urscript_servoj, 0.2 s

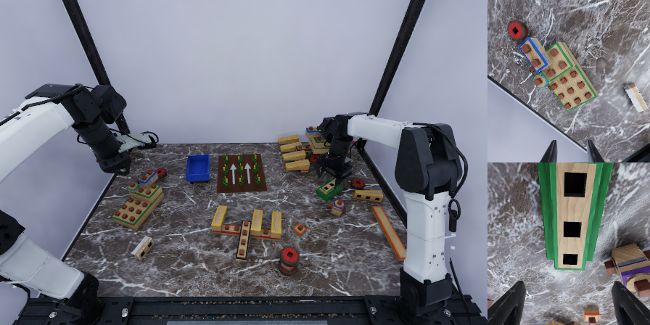R joints 17 120 101 -70 0 66, 394 -297 82, 0 1 -100, -79 -61 -1, 68. L joints -15 86 94 -84 -6 42, 287 348 244, 26 4 -97, -78 -58 -23, 24. Camera -179 3 660, 76 1 -65, 0 -100 -1
servoj([0.2928, 2.1005, 1.7629, -1.2267, 0.0063, 1.1580]) # right
rq_move(73) # right
servoj([-0.2641, 1.4954, 1.6399, -1.4727, -0.1045, 0.7391]) # left
rq_move(189) # left

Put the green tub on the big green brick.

servoj([0.2895, 2.1103, 1.7537, -1.2151, 0.0064, 1.1918]) # right
rq_move(71) # right
servoj([-0.2823, 1.3076, 1.3834, -1.2981, -0.0331, 0.3059]) # left
rq_move(188) # left
